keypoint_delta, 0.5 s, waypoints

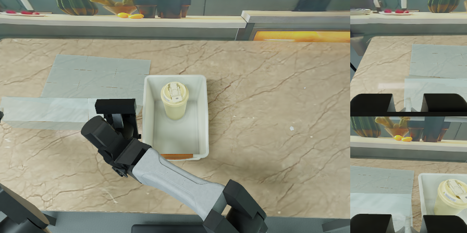R -145 730 383, 0 39 92, 100 -1 0, 7. L -522 714 390, 0 49 87, 100 2 -1, 7. Camera 898, -2 88 47, 100 2 0

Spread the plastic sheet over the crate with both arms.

R503423617508371517495372517 L507429607495378531509379530
